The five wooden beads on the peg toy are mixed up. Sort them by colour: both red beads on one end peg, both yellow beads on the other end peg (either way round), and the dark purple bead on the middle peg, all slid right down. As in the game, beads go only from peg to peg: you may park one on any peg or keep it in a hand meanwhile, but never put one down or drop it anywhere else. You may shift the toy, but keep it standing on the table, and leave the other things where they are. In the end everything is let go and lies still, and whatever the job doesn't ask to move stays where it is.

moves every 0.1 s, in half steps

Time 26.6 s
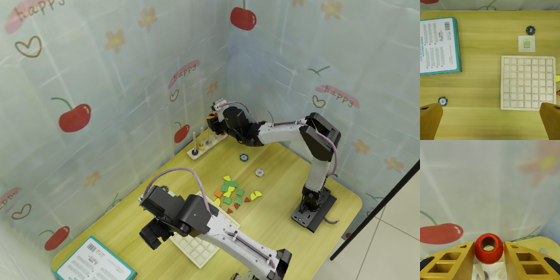C553 R498756473446538576582500558026 L462728345464587535566497575094

R527502511503508503500
R529510510503506500500
R528512508
R526512507
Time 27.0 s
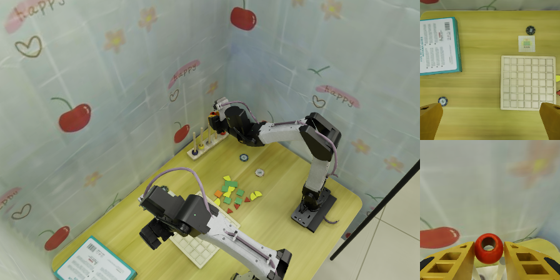C553 R500756475447536577583501556026 L462728345464587535566497575094

R524512504
R520512502
R517510499
R516508497
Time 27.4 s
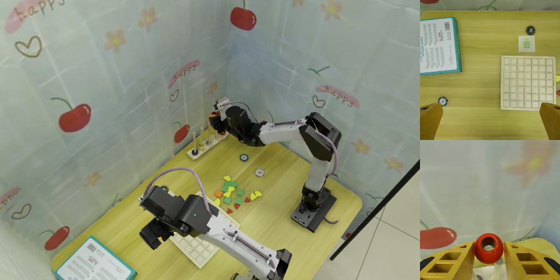C553 R501757476448536577583501556026 L462728345464587535566497575094

R516508497
R516508497
R513502500
R507494499
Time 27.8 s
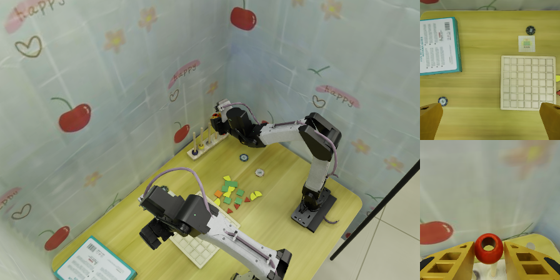C553 R502759475449537577583500555026 L462728345464587535566497575094

R504488499
R502488499
R502492499
hold
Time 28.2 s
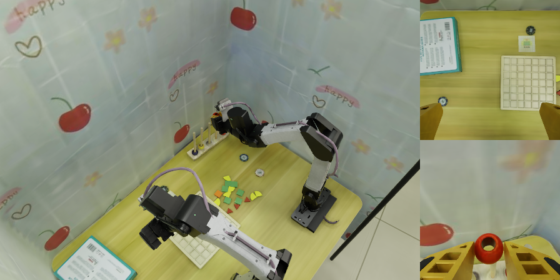C553 R503758475448536578583500555026 L462728345464587535566497575094

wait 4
R501502502498502501500
R504504505
R504508505
R504510505
R503512503
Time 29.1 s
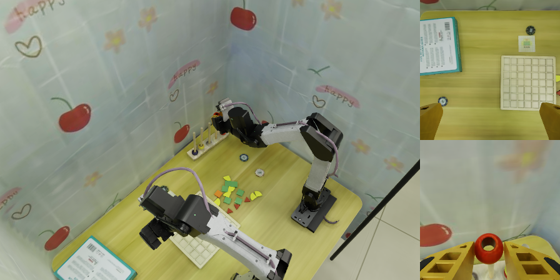C553 R503758476449535578584500555026 L462728345464587535566497575094

R501512504
R500512503
R498510501
R498512501
R498512501
R498512501
R498512501
R500512500
R500510500
R498510501
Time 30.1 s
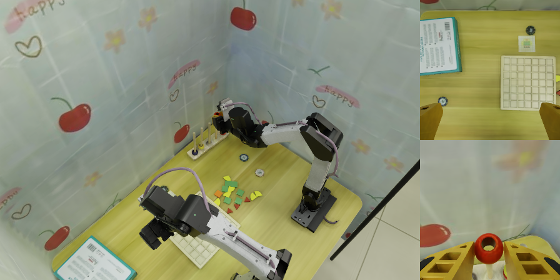C553 R504758476449535578584500555026 L462728345464587535566497575094

R498508501
R498508501
hold
hold
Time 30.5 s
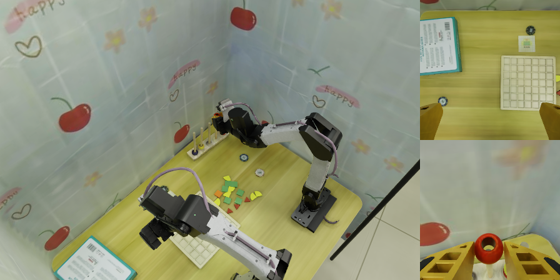C553 R504760476449536578584500554026 L462728345464587535566497575094

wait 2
R500502500
R498504501
R498508501
R500512500500500497500
R500516500
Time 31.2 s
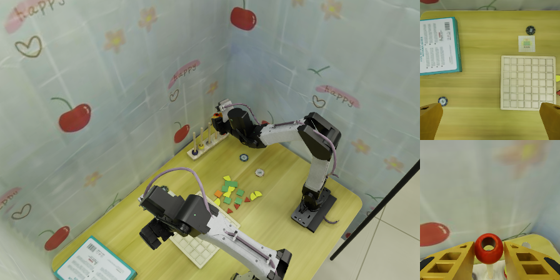C553 R503760477449536578584500554026 L462728345464587535566497575094

R500518500498500494500
R500520497498500494500
R500518497498500494500
R500514497
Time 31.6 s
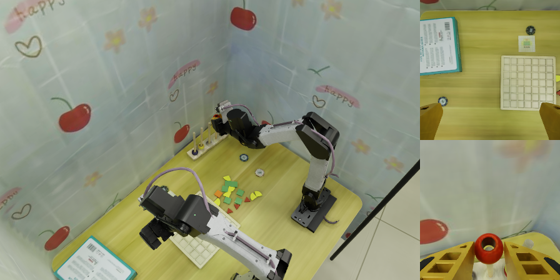C553 R503763477450537578584500554026 L462728345464587535566497575094

R500510497
R500506497
R500506497
R500504497
R500504497
R502504499
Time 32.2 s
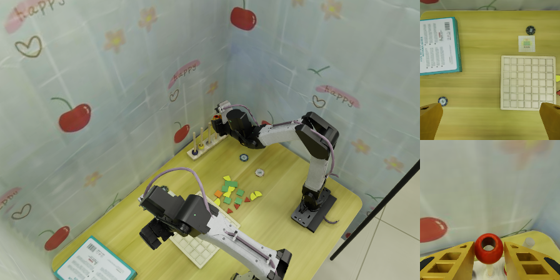C553 R503763477450538578584499554026 L462728345464587535566497575094

hold
hold
R500522497503498503500
R501540494505498506500
R501574494
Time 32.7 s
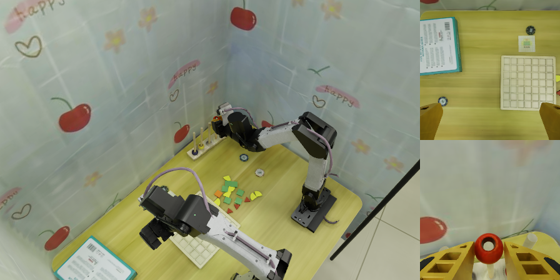C553 R503767477449535579584501554026 L462728345464587535566497575094

R500594497
R500602500
R500604500
R500588500
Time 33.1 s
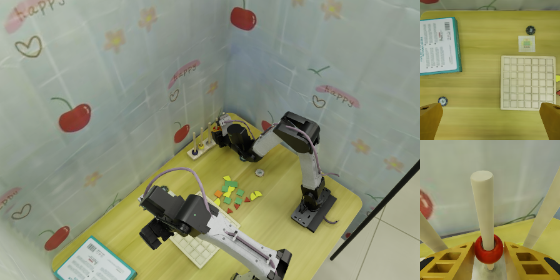C553 R503784477449535578584501554026 L462728345464587535566497575094

R502576499
R500552500
R497536500
R496522501
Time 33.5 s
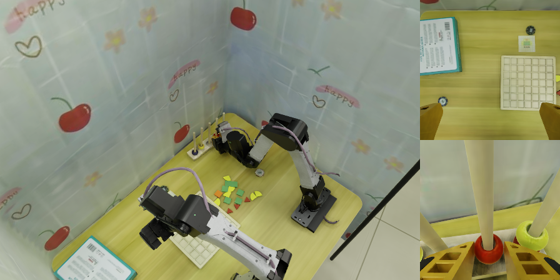C553 R503794476449536578584500554026 L462728345464587535566497575094

R496514501
R494504502501498502514
R494498502501498502505
R494494502
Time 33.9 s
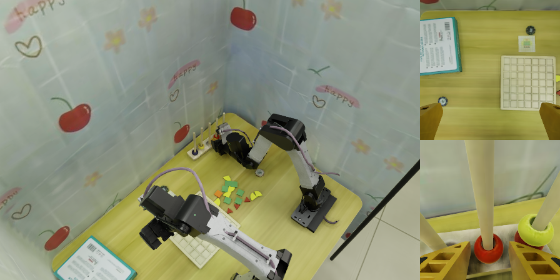C553 R504796476449537578584500554034 L462728345464587535566497575094

R494492502
R494492502
R494492502
R494494502
R494494502
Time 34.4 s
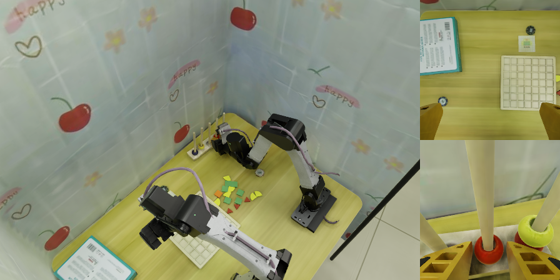C553 R503796476449536578584500554032 L462728345464587535566497575094

R497496503
R497496503
R497496503
R497496503
R498496504
R498496504
R497496503
R497496503
